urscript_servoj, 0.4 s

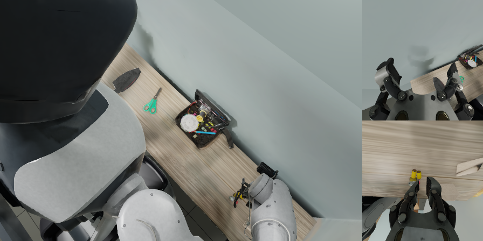R joints -3 -6 -25 -107 -2 19 53, 277 -416 47, 1 0 -100, 12 -99 0, 18. L joints 96 -72 -149 -118 14 -50 -70, 353 448 356, 90 -37 -25, -38 -92 -1, 121. Camera 66 -265 994, 24 25 -94, 72 -69 0
servoj([-0.0611, -0.1074, -0.4327, -1.8678, -0.0384, 0.3367, 0.9228]) # right
rq_move(217) # right
servoj([1.6811, -1.2567, -2.5926, -2.0646, 0.2440, -0.8673, -1.2228]) # left
rq_move(0) # left

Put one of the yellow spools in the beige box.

servoj([-0.0729, -0.1398, -0.4422, -1.8562, -0.0310, 0.3476, 0.9084]) # right
rq_move(220) # right
